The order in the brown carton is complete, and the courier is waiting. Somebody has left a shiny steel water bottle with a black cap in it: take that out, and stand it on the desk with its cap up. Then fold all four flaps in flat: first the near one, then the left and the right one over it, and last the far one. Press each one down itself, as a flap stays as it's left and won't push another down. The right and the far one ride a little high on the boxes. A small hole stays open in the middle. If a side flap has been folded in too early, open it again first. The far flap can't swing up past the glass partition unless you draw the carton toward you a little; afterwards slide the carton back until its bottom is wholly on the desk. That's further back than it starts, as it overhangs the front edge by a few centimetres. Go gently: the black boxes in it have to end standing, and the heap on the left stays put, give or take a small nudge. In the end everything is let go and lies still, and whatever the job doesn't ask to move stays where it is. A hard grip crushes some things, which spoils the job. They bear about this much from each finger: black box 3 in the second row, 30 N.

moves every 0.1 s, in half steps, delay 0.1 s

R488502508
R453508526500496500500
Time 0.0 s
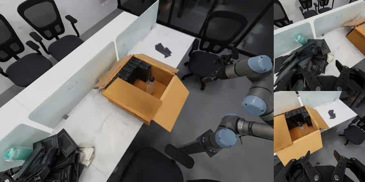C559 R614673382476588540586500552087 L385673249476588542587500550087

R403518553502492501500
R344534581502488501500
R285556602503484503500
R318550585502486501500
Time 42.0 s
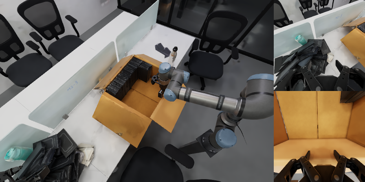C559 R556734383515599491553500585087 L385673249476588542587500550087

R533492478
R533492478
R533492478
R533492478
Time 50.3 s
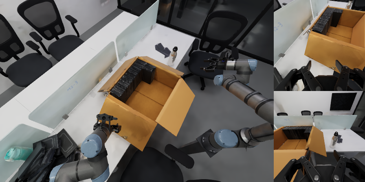C559 R628695433427550546553500585087 L462702313504585552599503487087

L765572493505534497500
L713558488505526497500
L732564470505528497500
L738566451505530497500
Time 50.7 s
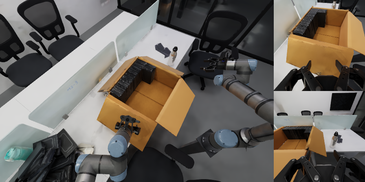C559 R628695433427550546553500585087 L492709314512584553597502475087

L749570434507532495500
L695556442505524497500
L687554433504524495500
L670550428504522495500
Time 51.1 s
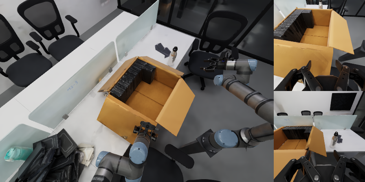C559 R628695433427550546553500585087 L519717308520582553593501463087

L660548425503520497500
L637542429503518497500
L603532444503514497500
L566522462501508498500
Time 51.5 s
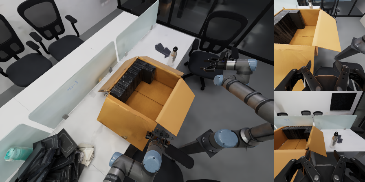C559 R628695433427550546553500585087 L538722299526581552590501455087

L538514478
L519508487
L508504494
L504502498
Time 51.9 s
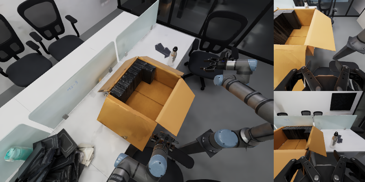C559 R628695433427550546553500585087 L544724296527581552588500453087

hold
hold
hold
hold
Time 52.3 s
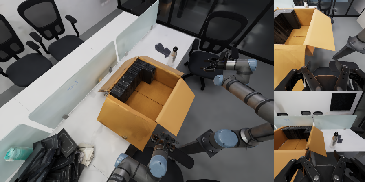C559 R628695433427550546553500585087 L545724295527581552588500453087

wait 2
L503510505504498498460
L504520511510498495460
L507530517514496493460
L508538515515496492490
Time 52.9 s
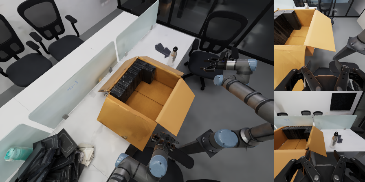C559 R628695433427550546553500585087 L545724296527580553589500453087

L508540518515496492460
L510542519518494492460
L510544519518494492460
L510542519518494492460
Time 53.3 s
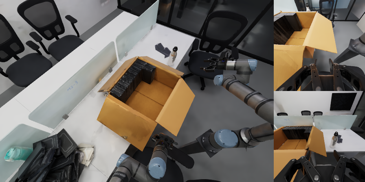C559 R628695433427550546553500585087 L546729299529575559589500455040

L510542519518494492467
L510542519518494492482
L511544521518494492492
L510542519518494492493
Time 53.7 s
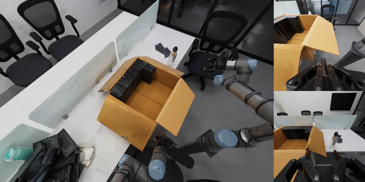C559 R628695433427550546553500585087 L548734302530569566591501458003

L511542521518494492500
L511542521518494492500
L513542522518496492500
L513540522518496492500
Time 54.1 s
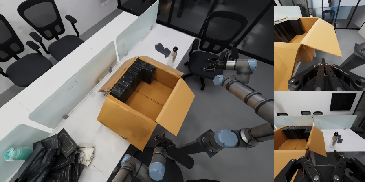C559 R628695433427550546553500585087 L549739304531563572592501460000

L514534526519496490500
L516530530519496490500
L519524533522496490500
L519522533521498492500
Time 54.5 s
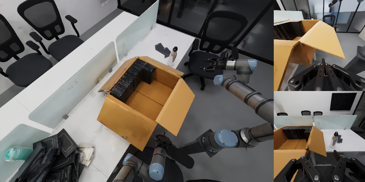C559 R628695433427550546553500585087 L551743308532556577592500462000

L519516536522498490500
L521510537522498490500
L524506540524498491500
L521504537521498492500
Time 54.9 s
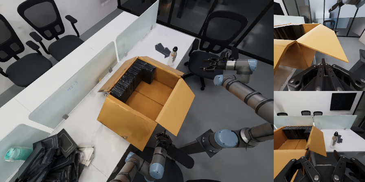C559 R628695433427550546553500585087 L553746312533547582593500463000

L516490527517500493500
L511478518512500495500
L505466510508500497500
L503460505507500498500
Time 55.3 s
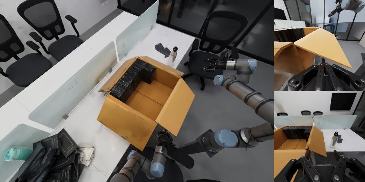C559 R628695433427550546553500585087 L555745316534540585593500463000

L502454501507500498500
L502450501507500498500
L500448500
L500448500
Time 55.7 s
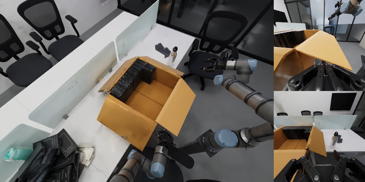C559 R628695433427550546553500585087 L555741316534538586593500463000

L499448502
L499448502
L496448502501502498500
L496450502
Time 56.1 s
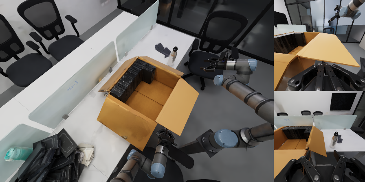C559 R628695433427550546553500585087 L555734316534536587593500463000

L493448505501504498500
L492450503500504500500
L490450505499506502500
L490452505499506502500
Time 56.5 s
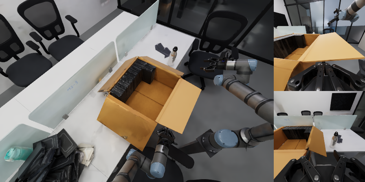C559 R628695433427550546553500585087 L555729317535536586593500462000

L486452507496506502500
L485454508496506502500
L484454510496506502500
L484456510496506502500
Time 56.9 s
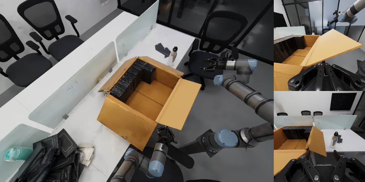C559 R628695433427550546553500585087 L554723318537537585591500460000

L479458511495504503500
L475460513492502503500
L473460516492500503500
L471462517492500503500
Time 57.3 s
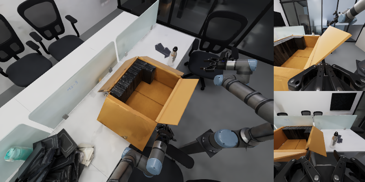C559 R628695433427550546553500585087 L552719319539539583591500458000

L470466519490498505500
L466470521490498505500
L465472522488496505500
L465474522488494505500
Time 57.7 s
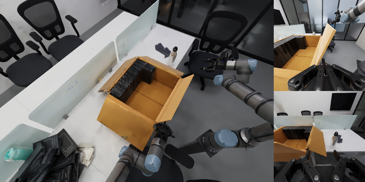C559 R628695433427550546553500585087 L548714321537544582591500459000

L463478524488494505500
L460482524486492507500
L459486525486492507500
L459488525485492505500
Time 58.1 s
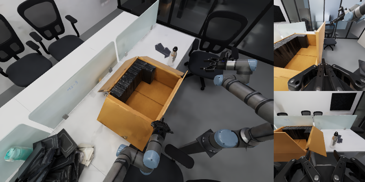C559 R628695433427550546553500585087 L544712324535549580592500460000

L459492525485490505500
L458496527483490507500
L458498527482490505500
L459500525481490507500
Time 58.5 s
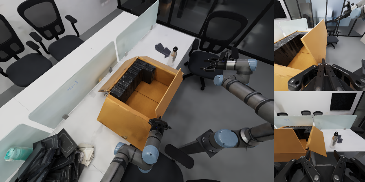C559 R628695433427550546553500585087 L539711327530555578593500464000

L459504525481488507500
L459506525481488507500
L458508527481488507500
L461510527482488505500
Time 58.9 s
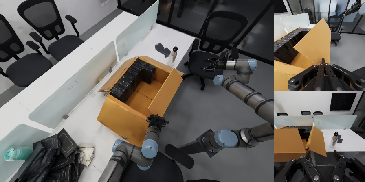C559 R628695433427550546553500585087 L534712331525563574595500468000

L461512527482488505500
L462514528482488505500
L464516529482486505500
L464518529482488505500
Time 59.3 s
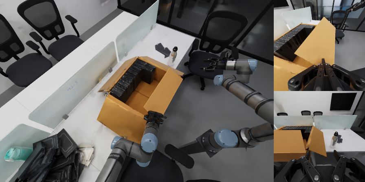C559 R628695433427550546553500585087 L530713334520569570596500473000

L466520529480486504500
L466522529480486504500
L466522529480486504500
L468524530482488503500
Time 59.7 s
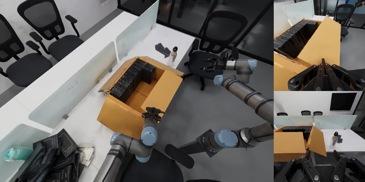C559 R628695433427550546553500585087 L526715337515574566598500478000

L469524529483488504500
L469526529483488504500
L471528527483488504500
L476530521487490502500
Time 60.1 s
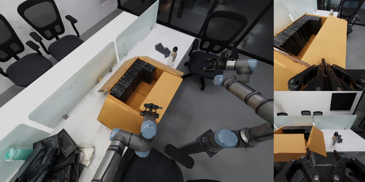C559 R628695433427550546553500585087 L522718341510579560599500484000

L483530517490492502500
L488532511494496500500
L492532506
L495524503
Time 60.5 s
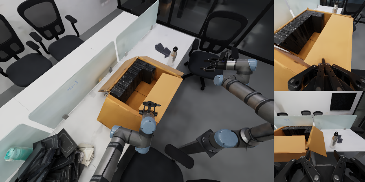C559 R628695433427550546553500585087 L520722343507582557599500487000

L496518502
L497512500
L498508499
L501494498507494501500
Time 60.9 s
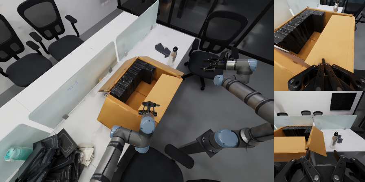C559 R628695433427550546553500585087 L519724344507582557599500487000

L505480497516488500500
L508470497521482500500
L510466495523482499500
L511460494525482498500
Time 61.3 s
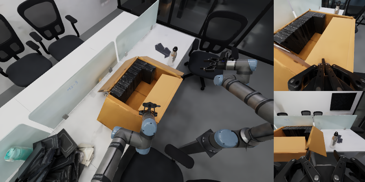C559 R628695433427550546553500585087 L520722344505579561600501491000

L511454494527480500500
L511452494528478498500
L511456494525480498500
L510466495520486499500
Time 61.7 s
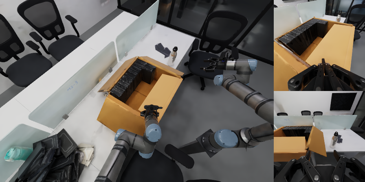C559 R628695433427550546553500585087 L521718343500572569600501500000

L505478497511492499500
L503490497506496500500
L501496498
hold
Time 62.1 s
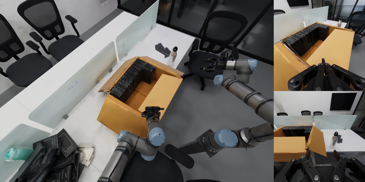C559 R628695433427550546553500585087 L522714343497567574600500504000

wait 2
L509498487500496500500
L530492454499488502500
L552478410497476503500
L574460365500466506500
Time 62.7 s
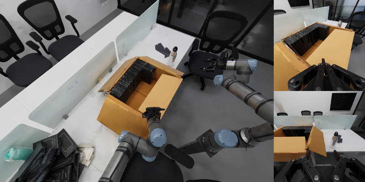C559 R628695433427550546553500585087 L523714341495568574600500506000

L582442335503460508500
L577430331511462509500
L560434356512468508500
L540448400510480506500
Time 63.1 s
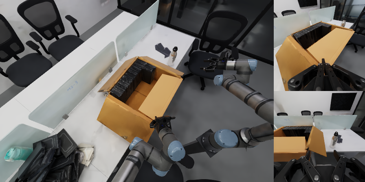C559 R628695433427550546553500585087 L532709323482567572598503522000

L523466440507488504500
L512478468504494501500
L505488486
L502492494
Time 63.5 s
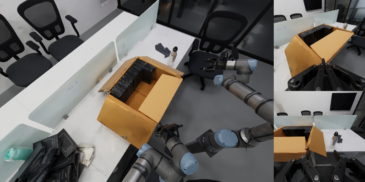C559 R628695433427550546553500585087 L536705314476564573596504528000

L501494498
L500494500
L500496500
hold
